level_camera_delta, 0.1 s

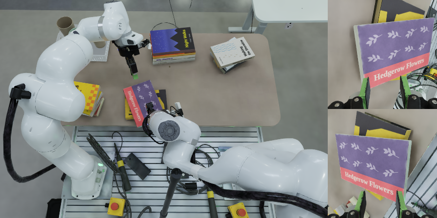R -58 1025 413, -20 84 51, 32 55 -77, 46. L -143 1023 624, 20 86 -48, 32 -52 -79, 46. Camera 1171, 0 92 40, 100 0 0

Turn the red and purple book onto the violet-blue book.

R500506500500500500499 L499505500500500501499
